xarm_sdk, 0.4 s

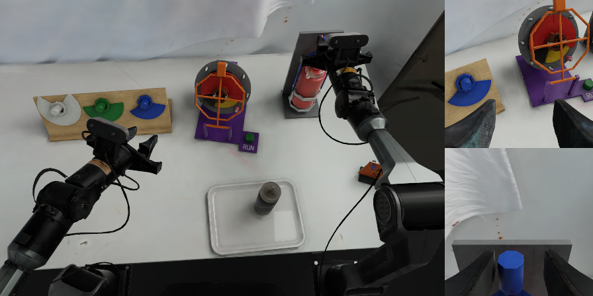R 552 -283 290, 98 2 -20, 2 -100 1, 39. L 298 166 278, 78 -36 -51, -42 -91 0, 46. Camera -5 -8 871, 42 0 -91, -2 -100 -1
right.set_servo_cartesian([551.6, -283.2, 290.3, 178.3, -78.4, 2.7])
right.set_gripper_position(332)
left.set_servo_cartesian([297.9, 166.1, 278.3, -180.0, -59.3, -24.9])
left.set_gripper_position(388)

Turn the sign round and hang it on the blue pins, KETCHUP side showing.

right.set_servo_cartesian([551.6, -279.1, 289.4, 178.8, -77.9, 2.9])
right.set_gripper_position(345)
left.set_servo_cartesian([297.8, 166.0, 278.0, -179.8, -59.3, -25.0])
left.set_gripper_position(392)
